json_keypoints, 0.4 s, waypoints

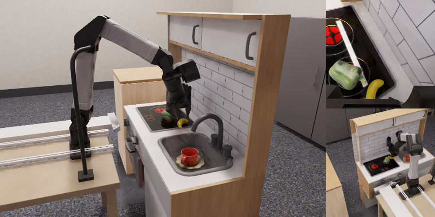R 380 -49 104, 42 44 -79, 85 -50 18, 43. Camera 27 -908 491, 29 89 -36, 95 -31 0
{"arm": {"points": [329.1, -102.3, 198.5, 353.5, -33.8, 98.0, 406.6, -65.1, 109.1]}}

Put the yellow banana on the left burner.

{"arm": {"points": [328.3, -93.5, 179.6, 347.5, -25.7, 77.3, 402.2, -57.6, 86.5]}}
